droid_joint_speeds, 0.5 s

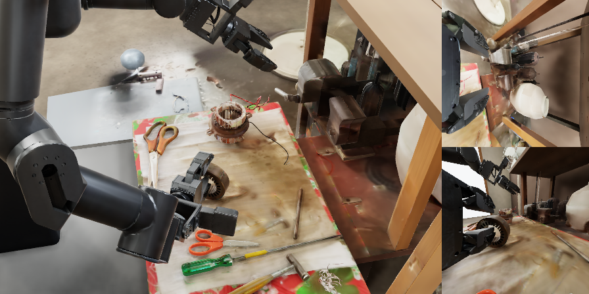R joints 12 -16 16 -65 -66 31 40, 239 -39 85, 49 82 -30, -16 -26 -95, 42. L joints 10 11 -3 -101 7 29 -4, 478 232 183, 81 -11 -58, -14 -99 -1, 82. Camera 102 -855 923, 15 72 -68, 98 -20 0

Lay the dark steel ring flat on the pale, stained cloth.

[0.00, 0.00, 0.00, 0.00, 0.00, -0.01, 0.00, 1.00, 0.00, 0.00, 0.00, 0.00, 0.00, 0.00, 0.00, 0.00]
